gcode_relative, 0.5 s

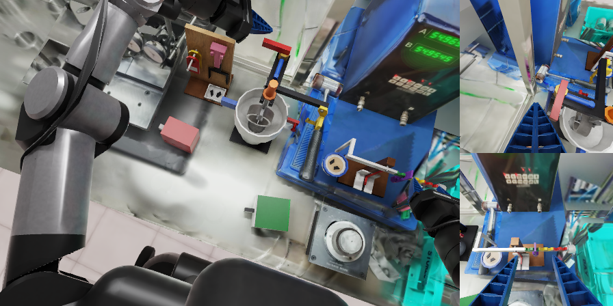R 386 -332 296, 70 0 -71, 1 -100 0, 49. L 604 78 313, 32 -74 -59, -92 -39 0, 0. Camera 159 44 882, 26 3 -96, 33 -94 6

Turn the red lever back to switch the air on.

T1 G91 G1 X0.0 Y0.0 Z0.0 A0.0 B0.0 C0.0 S49.9
T2 G91 G1 X-20.9 Y-3.9 Z-4.0 A-0.2 B0.1 C-1.9 S0.0
